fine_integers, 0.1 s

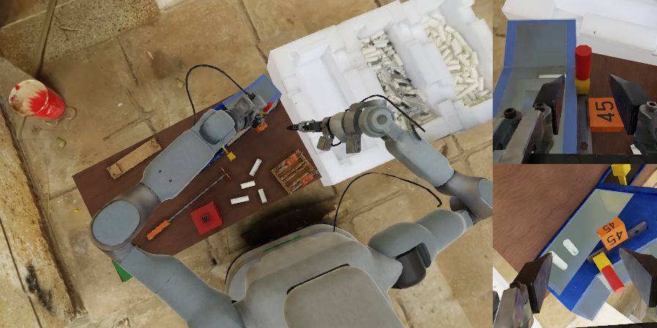R 419 -192 378, 34 60 -73, 16 73 67, 63. L 518 -106 404, 18 -56 -81, -95 -31 0, 40. Camera 275 58 1493, 8 -4 -100, -38 -92 0
41876,-19221,37792,3924,26639,9982,6296,51789,-10600,40413,21674,-15735,7072,4005

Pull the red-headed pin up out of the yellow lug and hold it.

42798,-16864,38012,1644,26876,9142,6242,51970,-10390,40318,21707,-15804,7094,3976
